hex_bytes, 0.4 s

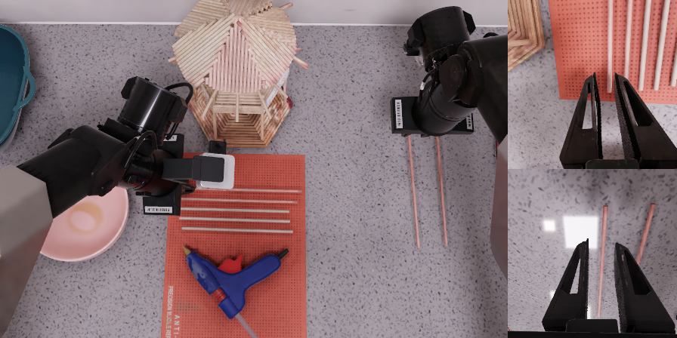R 246 802 309, -2 100 9, 100 2 1, 19. L -80 811 235, 35 92 14, -3 16 -99, 16. Camera 857, 2 95 30, 100 -2 0

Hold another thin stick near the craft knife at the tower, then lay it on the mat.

7FC7EC7EC81E8027FCCA180A7F87FE800800800D50
